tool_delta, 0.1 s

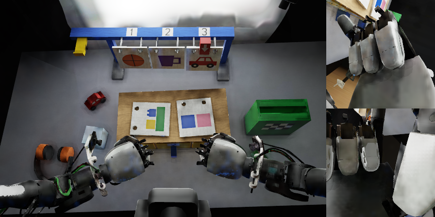R 104 760 147, -26 97 3, 93 26 -25, 41, tips 39 108 70, 43 40 76, 26 76 4, 40 74 -8, 53 73 -26. L -140 760 147, 24 97 3, 92 -24 30, 42, tips 36 -107 72, 36 -40 75, 20 -73 12, 33 -72 -2, 47 -71 -16. Camera 862, -7 93 35, 100 7 0

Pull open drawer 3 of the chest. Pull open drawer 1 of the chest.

R495499518498509483497t500500500i500500500 L495496516501508516497t500500500i500500500
